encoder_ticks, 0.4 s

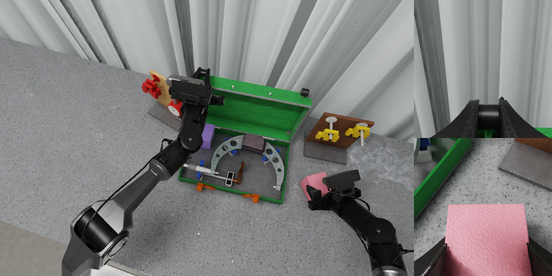R joints -6 103 -70 53 32 -71, 468 -238 47, 59 38 -71, 53 -85 0, 55. L joints -23 123 -110 -72 -27 68, 610 160 250, 100 5 3, 5 -100 0, 18. Camera 156 12 807, 43 13 -89, 29 -96 0
1981,3221,1253,2650,2417,1244,55,1781,3447,796,1224,1738,2823,18

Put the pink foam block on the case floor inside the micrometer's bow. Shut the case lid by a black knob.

2012,3182,1155,2471,2489,1477,52,1781,3447,796,1224,1738,2823,8
